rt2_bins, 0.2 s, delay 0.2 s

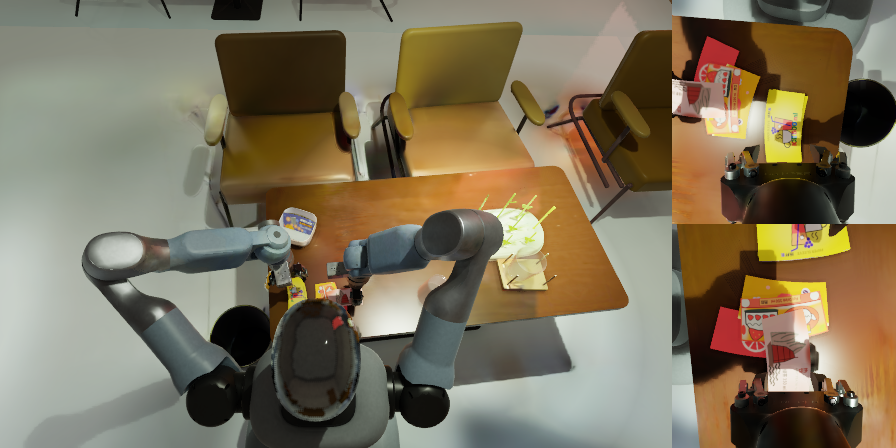R 330 -102 11, 0 0 -100, 100 5 0, 57. L 354 95 55, 2 -10 -99, -23 97 -10, 69. Camera -95 -15 1231, 50 -2 -87, -1 -100 2

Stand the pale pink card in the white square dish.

0 128 131 150 133 127 142 140 125 124 133 109 128 126 182
